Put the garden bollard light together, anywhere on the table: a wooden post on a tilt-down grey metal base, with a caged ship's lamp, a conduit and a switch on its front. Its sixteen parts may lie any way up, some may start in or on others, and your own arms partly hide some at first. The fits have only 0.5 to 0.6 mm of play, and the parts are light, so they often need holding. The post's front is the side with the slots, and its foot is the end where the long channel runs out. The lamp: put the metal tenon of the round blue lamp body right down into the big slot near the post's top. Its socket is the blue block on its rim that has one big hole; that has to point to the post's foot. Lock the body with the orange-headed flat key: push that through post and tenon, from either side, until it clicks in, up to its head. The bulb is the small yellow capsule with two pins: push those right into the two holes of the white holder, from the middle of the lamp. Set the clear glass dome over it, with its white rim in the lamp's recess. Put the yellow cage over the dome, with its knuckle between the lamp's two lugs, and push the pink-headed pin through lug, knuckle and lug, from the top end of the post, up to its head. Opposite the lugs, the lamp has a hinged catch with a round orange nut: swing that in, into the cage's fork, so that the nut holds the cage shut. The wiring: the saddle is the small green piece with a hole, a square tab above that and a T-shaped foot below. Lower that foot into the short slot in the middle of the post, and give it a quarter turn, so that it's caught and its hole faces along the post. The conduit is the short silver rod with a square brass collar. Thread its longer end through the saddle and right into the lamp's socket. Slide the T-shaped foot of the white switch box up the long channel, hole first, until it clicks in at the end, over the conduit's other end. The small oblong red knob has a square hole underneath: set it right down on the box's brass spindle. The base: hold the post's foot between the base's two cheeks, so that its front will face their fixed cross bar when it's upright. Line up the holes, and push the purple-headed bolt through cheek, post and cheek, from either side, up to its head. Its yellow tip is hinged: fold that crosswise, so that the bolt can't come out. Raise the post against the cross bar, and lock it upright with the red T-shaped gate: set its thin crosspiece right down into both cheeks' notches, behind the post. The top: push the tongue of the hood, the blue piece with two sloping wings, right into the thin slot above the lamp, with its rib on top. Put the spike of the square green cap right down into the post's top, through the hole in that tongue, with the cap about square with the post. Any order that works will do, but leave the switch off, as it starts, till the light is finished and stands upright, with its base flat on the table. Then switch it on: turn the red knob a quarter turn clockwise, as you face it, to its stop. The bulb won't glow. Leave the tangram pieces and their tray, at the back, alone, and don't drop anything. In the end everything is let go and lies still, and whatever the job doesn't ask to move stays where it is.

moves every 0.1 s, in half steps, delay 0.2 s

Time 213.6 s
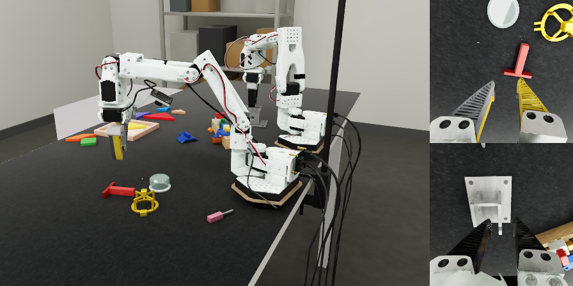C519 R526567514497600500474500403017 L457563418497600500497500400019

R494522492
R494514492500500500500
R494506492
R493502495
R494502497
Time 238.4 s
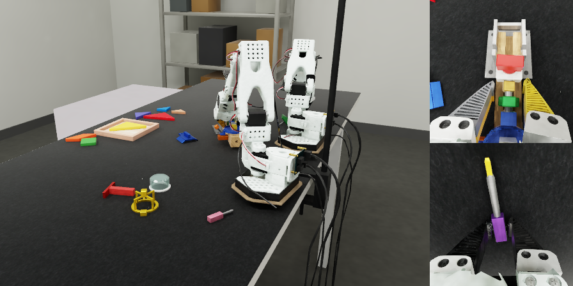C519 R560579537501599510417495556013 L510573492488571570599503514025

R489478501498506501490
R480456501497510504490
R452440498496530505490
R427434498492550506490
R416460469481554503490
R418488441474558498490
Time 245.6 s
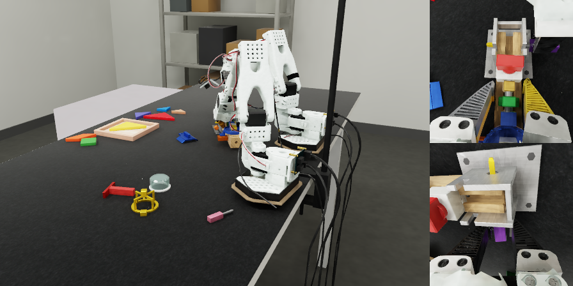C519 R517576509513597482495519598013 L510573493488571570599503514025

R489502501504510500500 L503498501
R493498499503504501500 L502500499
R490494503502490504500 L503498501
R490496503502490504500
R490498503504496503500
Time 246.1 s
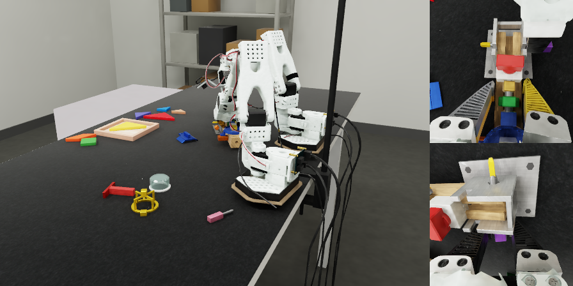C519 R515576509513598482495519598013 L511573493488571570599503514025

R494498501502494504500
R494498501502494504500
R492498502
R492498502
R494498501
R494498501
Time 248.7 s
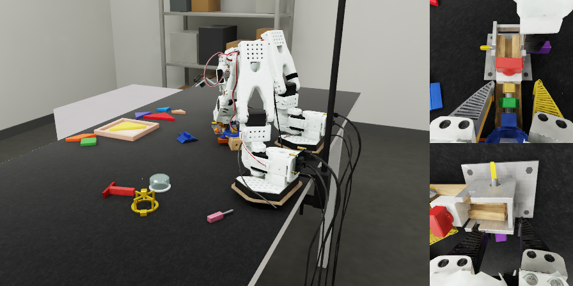C519 R514575509511598485490516598023 L510573493487566574599503515035

R511506494495504496500 L488514490496496500500
R512506494495504494500 L488514490496496500500
R509506495495504496500 L488514490496496500500
R508504498 L491514491
R506502499 L495510494
R504502500 L495510496
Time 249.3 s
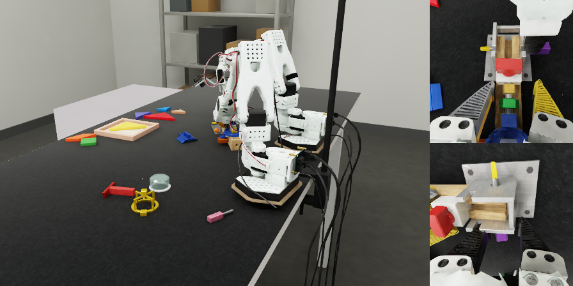C519 R514575509512598485490516598023 L510573493487566574599503515035

L498508496
L498504496
hold
hold
hold
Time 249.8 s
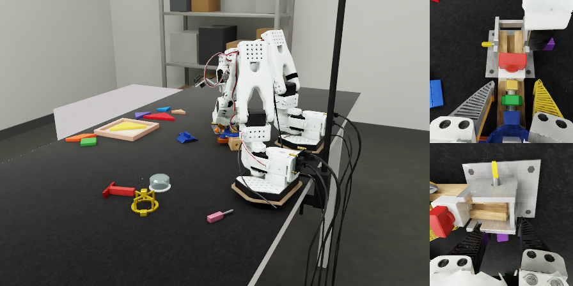C519 R514575508512598485490517598023 L510575492486567573599503516035

hold
R504476503501498502500 L502482490
R505454506 L504462482
R477432512515498512478 L490446476490494498500
R447422516531498525478 L474448468477488494500
R423466513528494524489 L454470459463476490500
R410516509519490519500 L439490453451470485500
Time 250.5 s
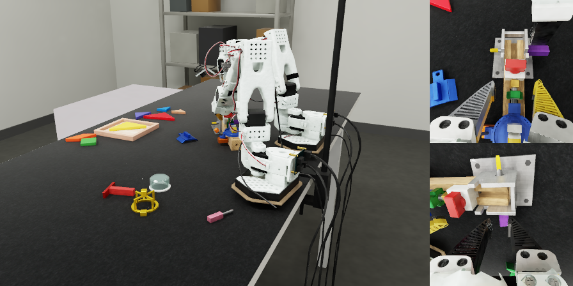C519 R513566509509599488491512599006 L508566489484568572598503519035

R437556501506492508500 L441500443450468481500
R469570496500494500500 L447502442450468478500
R493558499 L460504449458474479500
R505542502 L473500460468480483500
R504518503 L492500475481490490500
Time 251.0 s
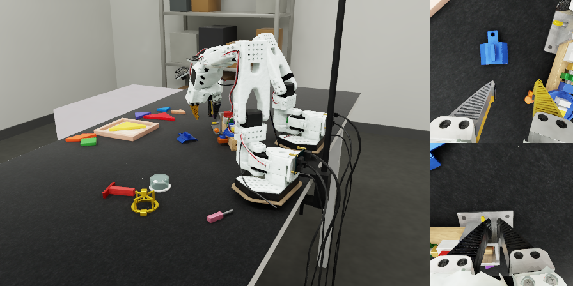C519 R498573511499600500486500599000 L493564477481591537590502543035

R504506498 L502502486490498494500
L506504490493500495500
L506504490493500495500
L506502490493500495500
L506502490493500495500
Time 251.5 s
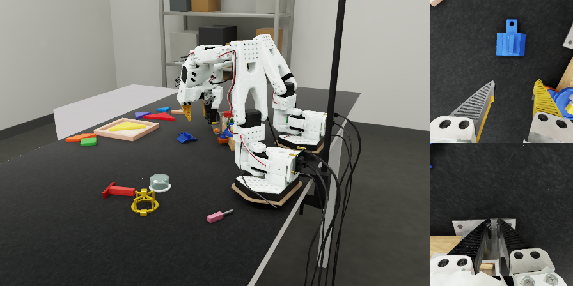C519 R498577511499600500486500599000 L490563474483594528588502548035

L503502494
L503502496
hold
hold
hold
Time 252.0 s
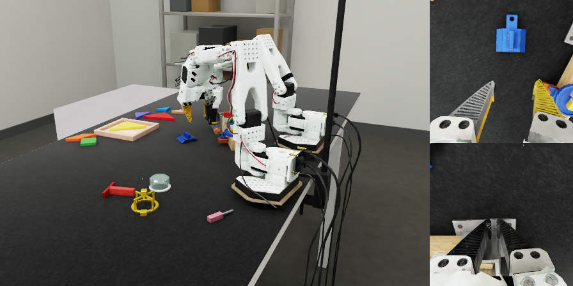C519 R498577511499600500486500599000 L490564473484595526588502548035

hold
R496494488
R492488477501496502500
R495490478
R497494477
R497494481
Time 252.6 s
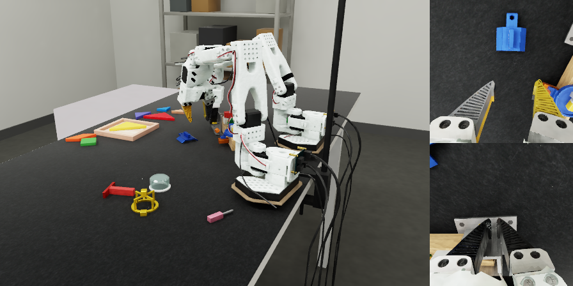C519 R499576509499600500485499599000 L490564473484595525588502548035

R498496483
R503498492
R504496500
R506496503
R505496502
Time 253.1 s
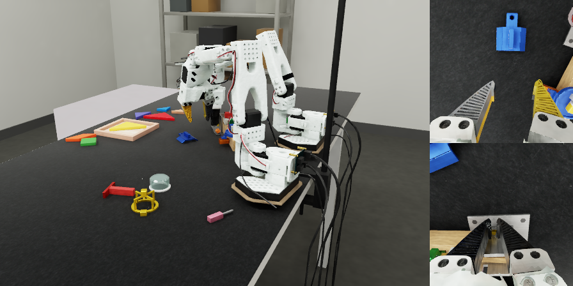C519 R500576505500600499484501599000 L490564473484595525588502548035

R496494497
R488494495499502498500
R487478500501500502500
R488462504505500504500
R495456507505498506500
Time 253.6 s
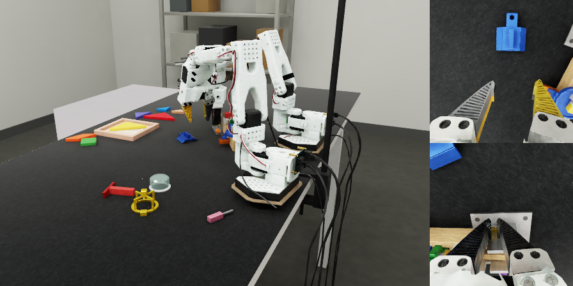C519 R501575505502600498484502599000 L490564473484595525588502548035

R503454510505498506500
R502470508505500504500
R496484509505500504500
R495490507
R495492507
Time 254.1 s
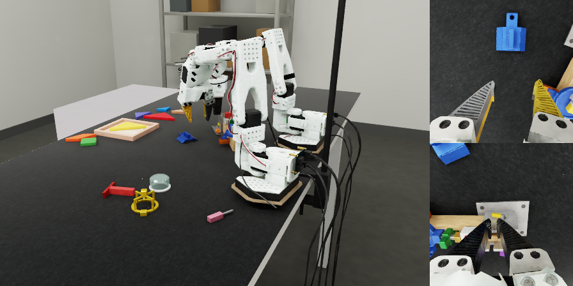C519 R501568505501600499485502599000 L490564473484595525588502548035

R494494505
R497494506
R497496504
R498496501
R498500501
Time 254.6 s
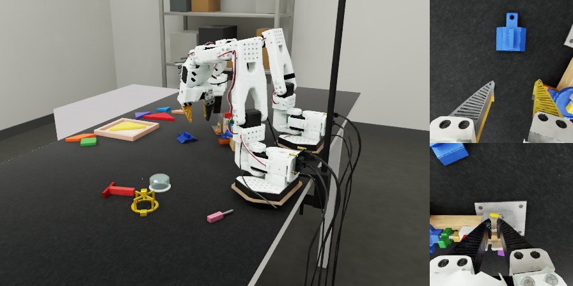C519 R501567505499600500485500599000 L490564473484595525588502548035

hold
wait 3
R497528495
R495556487499498498500
R499564480495498494500
R506534490498496496500
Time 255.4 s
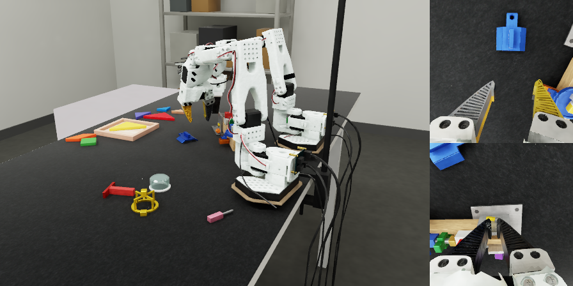C519 R500571506497600501485498599000 L490564473484595525588502548035

R511508499
R503500496
R493496490498502496500
R492482493499502498500
R494470497501500502500
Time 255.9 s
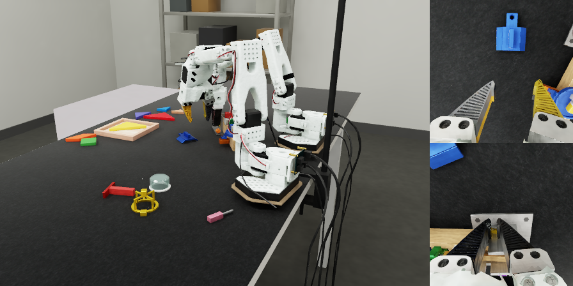C519 R501576505499600500483500598000 L490564473484595525588502548035

R503464501
R510456506502498504500
R506474503
R500492504
hold
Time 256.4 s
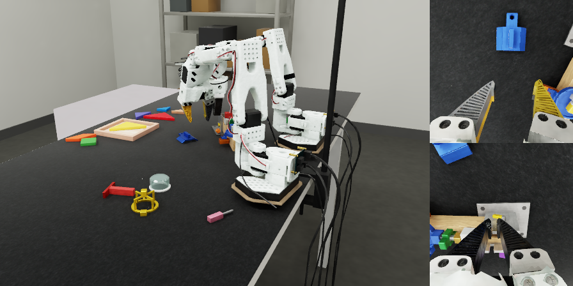C519 R501568504500600500482500598000 L490564473484595525588502548035

hold
hold
hold
R497530495499502498500
R493558490
R496564484495500494500
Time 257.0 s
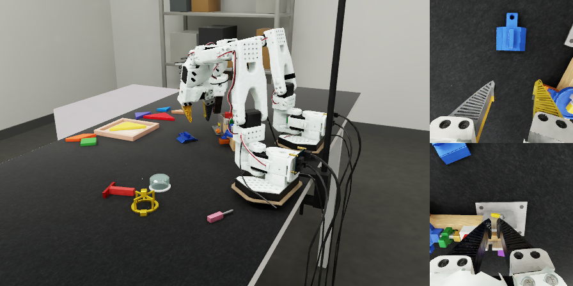C519 R500568505497600502482498598000 L490564473484595525588502548035

R507532492497498495500
R513506500
R503496496
R494496489498502496500
R492482493500502500500
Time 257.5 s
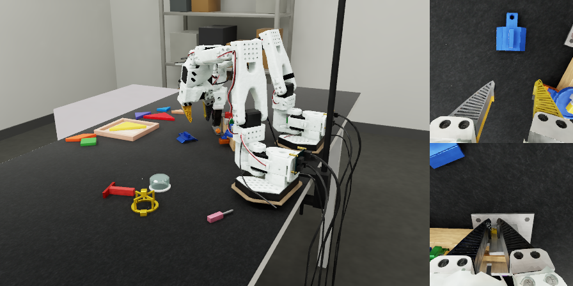C519 R501576504499600500482500598000 L490564473484595525588502548035

R494470497
R501460502
R507458505502498504500
R505474504
R502492504
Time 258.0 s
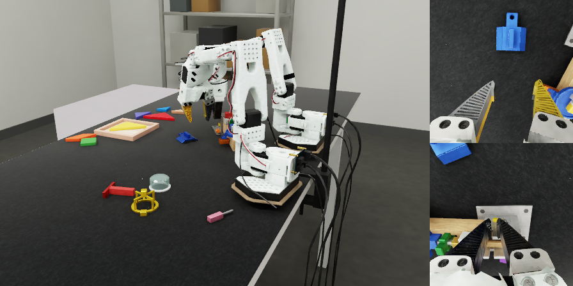C519 R502569504500600499482501598000 L490564473484595525588502548035

hold
hold
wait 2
R500492500 L486502482496498500512
R500488500 L472504467494496501512
R498492501 L456508442491492500508
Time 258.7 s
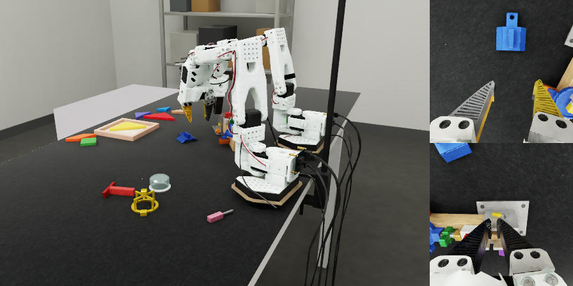C519 R502567504500600499482500598000 L489564472484596525588502548039

L450510425488492499500
L451508415487490498500
L458510411488490495500
L467512407487488493500
L476512402489488492500
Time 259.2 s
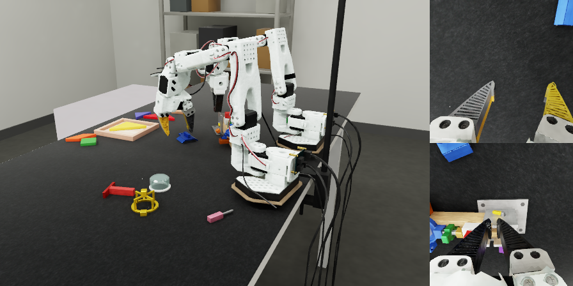C519 R502566504499600500482500598000 L477567452484598512584507554046

L489510400490490489500
L496510401492490488500
L506510411494490489500
L514510423497490490500
L514506445498494492500
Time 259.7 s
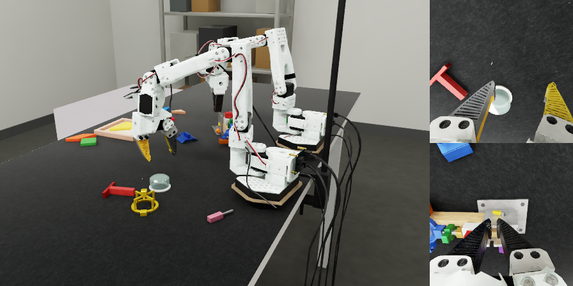C519 R502566504499600500482500598000 L473571426493600502579505561046

L510504463500496496500
L504500482
L502498495
L499498498
hold
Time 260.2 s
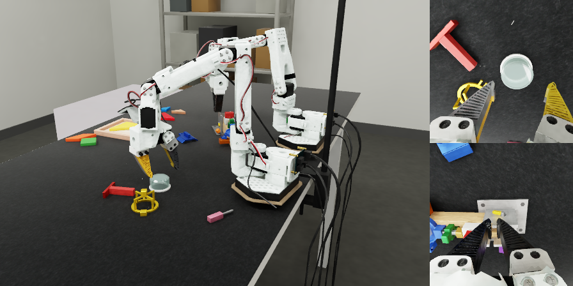C519 R502566504499600500482500598000 L476573418498600501577501564046

L488506511499500503500
L474516523500500504500
L480524517
L495526507501498502500
L493522504
L496520505
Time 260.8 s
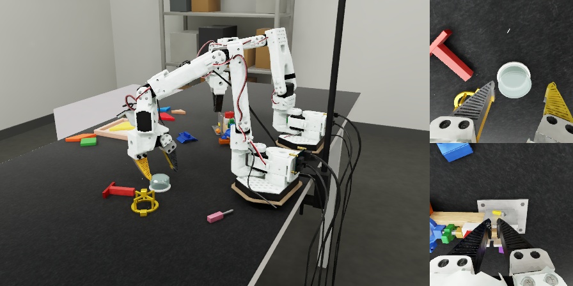C519 R502566504499600500482500598000 L475576419500600501578499562046

L495514507501500506500
L496508509499500507500
L492504506499498507500
L491502505499498507500
L488502504500500509500
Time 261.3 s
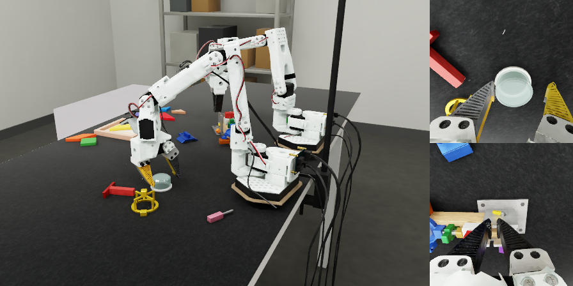C519 R502566504499600500482500598000 L476578420502600500578498563046

L488502504500500509500
L488502504500500509500
L490502503499500507500
L494502501
L496500500
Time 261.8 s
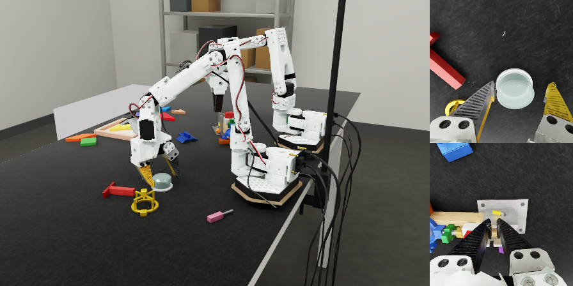C519 R502566504499600500482500598000 L476579420500600501578500563046

L496500502
hold
hold
hold
hold
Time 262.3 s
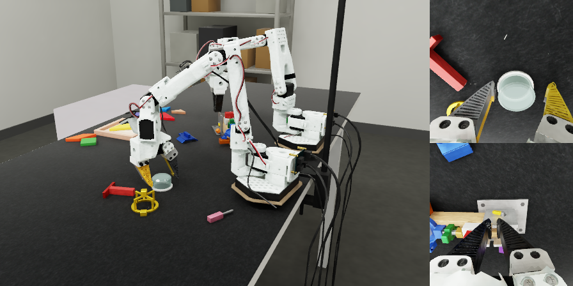C519 R502566504499600500482500598000 L475579421499600501578501563046

hold
L498498501
L500498500500500500460
L500500500500500500460
L500500500500500500465
L500500500500500500466
L502500499500500500466
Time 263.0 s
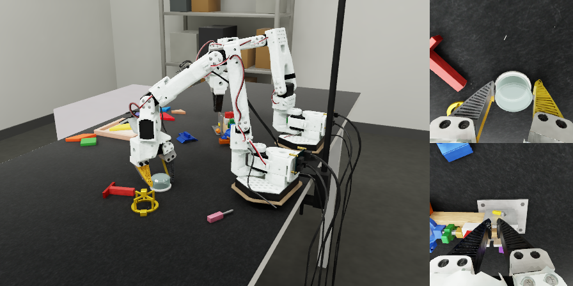C519 R502566504499600500482500598000 L475579421499600501578501563035

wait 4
R515498517500512500500 L498480513500508500490
R534496534500524500500 L495460525501514502490
R561492556500542500500 L501454563501536502490
R579490565500552500500 L515462589498552496490
R593492562500556500500 L526468602498558496490
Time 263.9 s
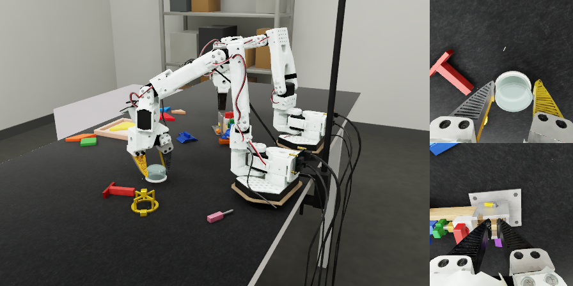C519 R506566509499600500494500600000 L473574425493600501583505555035

R598496555500556500500 L535472601498556496490
R601498542500556500500 L552482595495558496490
R600498532500552500500 L560486589495556496490
R583500517497542499500 L574490581495556496490
R565502509497532499500 L580492576495556496490
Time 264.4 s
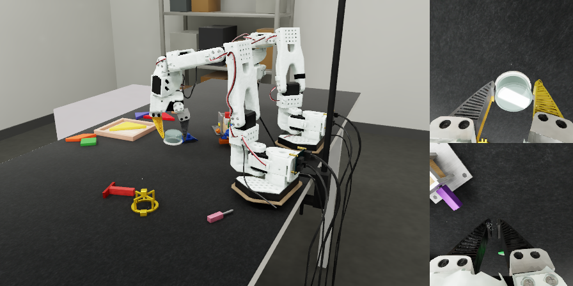C519 R530564523499600500541500591000 L480566453491599507599509506035

R534502505500518500500 L590494564494554497490
R510500502 L595494557495552498490
L594496541494546497490
L588498531492542497490
L559510514493528499490
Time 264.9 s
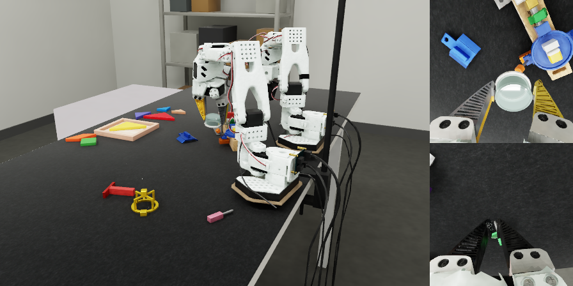C519 R541564525499600500557501582000 L501564474495599513590511459035

L533520503495514498490
L514516497493506499490
L507508496495502498490
L501504497
L501504497
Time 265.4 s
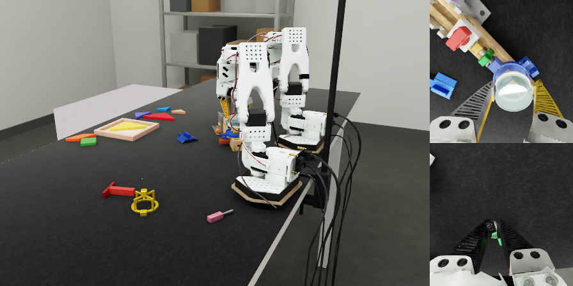C519 R541564525499600500557501582000 L513566477498600510582507443035

hold
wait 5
L496504497
L493508499
L491508500
L494510501500502500490
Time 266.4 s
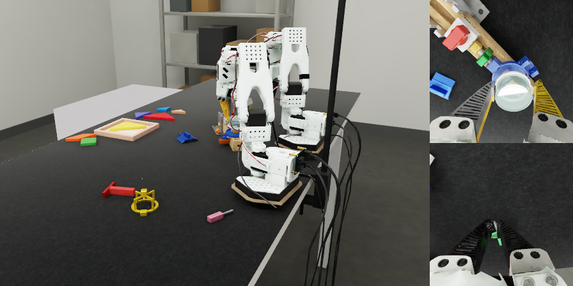C519 R541564525499600500557500582000 L513567476498600508582507443035

L496514500
L496516500
L496514497
L497508499
L497508499
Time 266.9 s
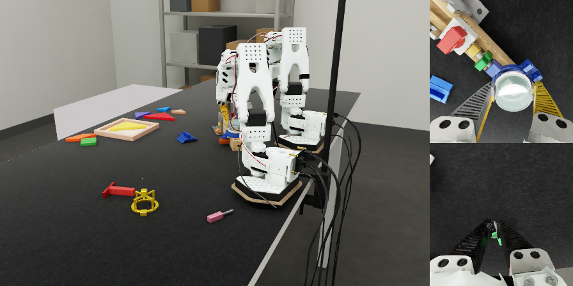C519 R541564525499600500557500582000 L512569477498600509582507443035

L496506497
L495502498497500499490
L496502497
L498504496500500500490
L503502496
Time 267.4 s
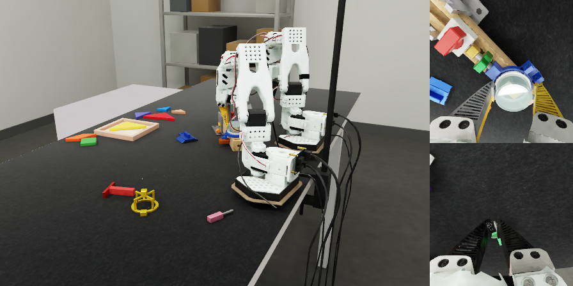C519 R541564525499600500557500582000 L512570477498600509582507443035

L508500498
L508500498497498499490
L505500497
L499498498
L495500498
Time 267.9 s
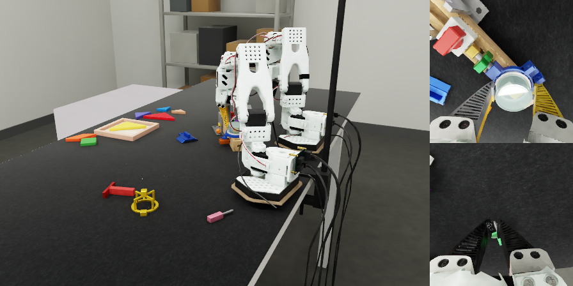C519 R541564525499600500557500582000 L512570476498600508582506443035

L496500500
L496502502500500500490
L497498504503502501490
L498496501503500501490
L497500499
L499506498500500500490
L499506498
hold
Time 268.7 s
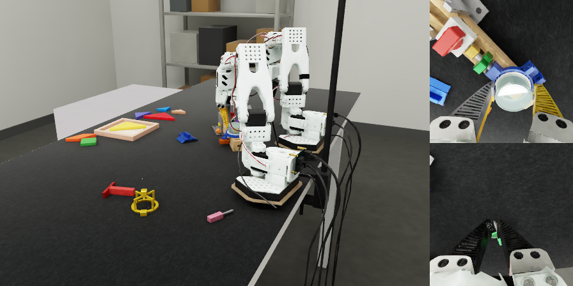C519 R541564525499600500557500582000 L512571477498600508582506443035

hold
hold
hold
hold
L500498500500500500514
L499496498498500501506
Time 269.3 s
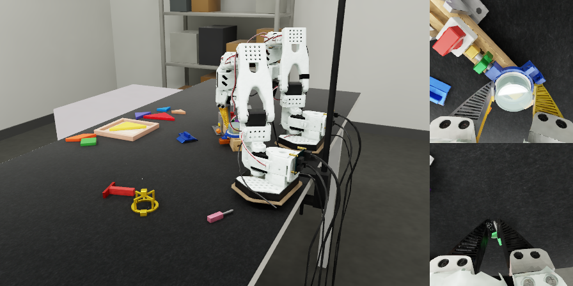C519 R541564525499600500557500582000 L512571477498600509582507443035

L497496499
L498496501
hold
L500496500
L499496498
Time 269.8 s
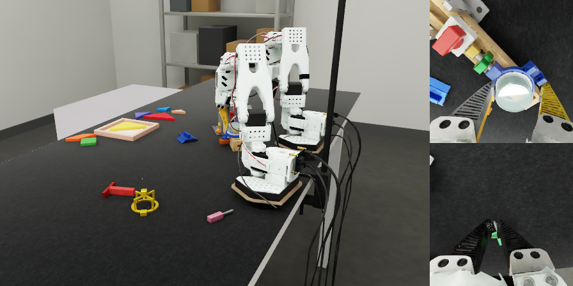C519 R541564525499600500557500582000 L512571477498600508582506443041

L499496498
hold
hold
hold
hold
L493478499503492501500
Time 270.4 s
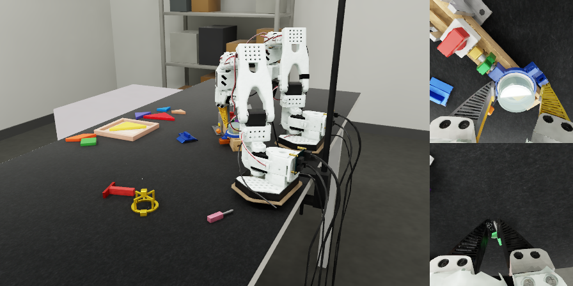C519 R541564525499600500557500582000 L512571477498600510582507443041

L488456495503486501500
L454460477499464498482
L421474460496444497482
L412486444494430497488
L418490437495430496500
L421494431495430496500
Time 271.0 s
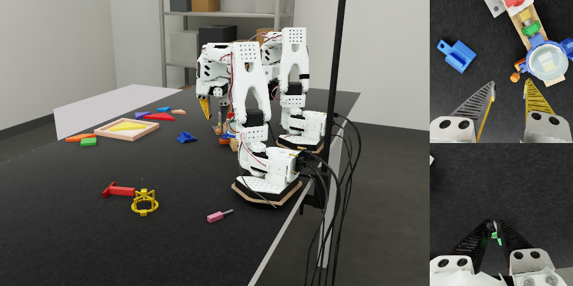C519 R541564525499600500557500582000 L499564473495599511595508468025

L425496429498428496500
L435500419498426496500
L443502412501426497500
L452504408501424497500
L458504407501424497500
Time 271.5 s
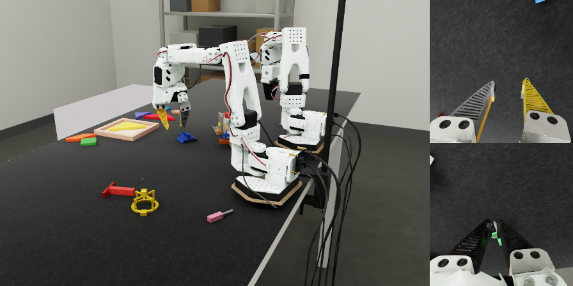C519 R541564525499600500557500582000 L477564451495600503592503538024

L465504403503424501500
L473506401502422504500
L486506399502420504500
L497508398501420502500
L506506407501426502500
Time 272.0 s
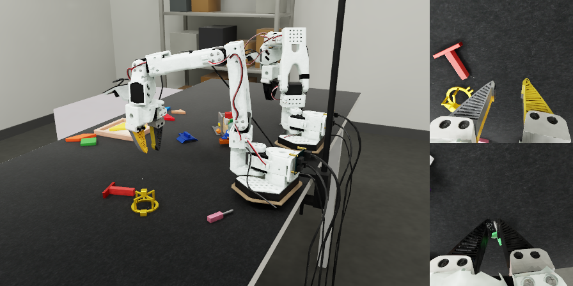C519 R541564525499600500557500582000 L471566424498600500545500589024

L511506418499430503500
L512506440500448504500
L511504456500464504500
L502500478498480505500
L496498493498492505500
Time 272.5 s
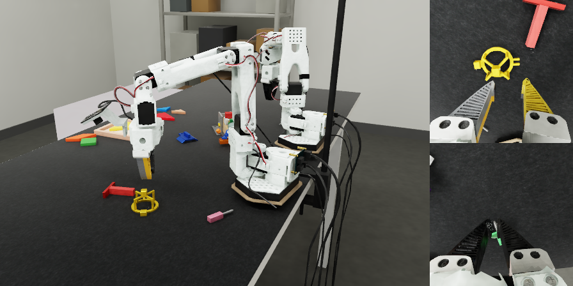C519 R541564525499600500557500582000 L474568405501600501495499600024

L495500498498496505500
L495498498498496505500
L496498500
L495498498498496505500
hold
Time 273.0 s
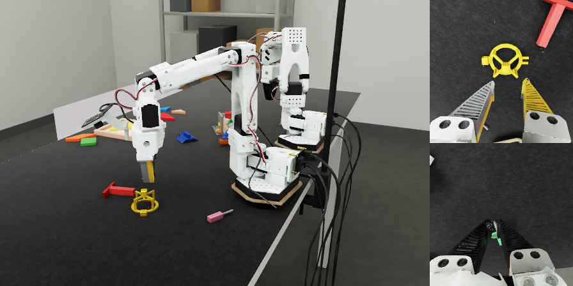C519 R541564525499600500557500582000 L474567404500600501492499600024

hold
hold
hold
L485508501500502500500
L470518502500504500500
L481526503
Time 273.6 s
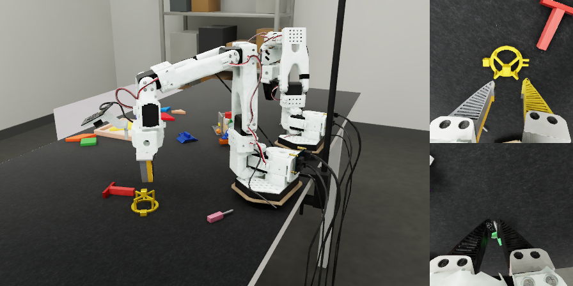C519 R541564525499600500557500582000 L473568404497600500490500600024

L498526505501504497500
L504524507
L505524509502502495500
L503516510
L502512512
